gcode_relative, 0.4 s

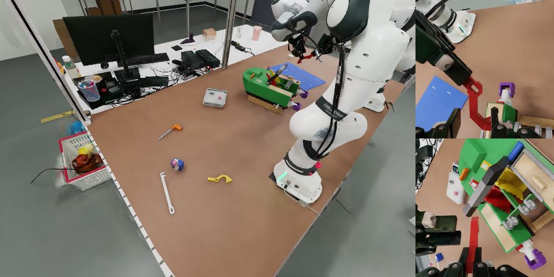R 319 -3 364, 39 60 -70, -37 -59 -71, 10. L 366 38 353, -39 -59 -71, -36 80 -47, 38. Camera -50 1170 752, 47 -48 -74, -66 -75 7

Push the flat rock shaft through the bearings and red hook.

T1 G91 G1 X-1.5 Y2.7 Z-1.3 A-1.7 B-1.1 C1.9 S0.2
T2 G91 G1 X11.8 Y41.0 Z12.3 A8.0 B-1.0 C4.7 S64.3
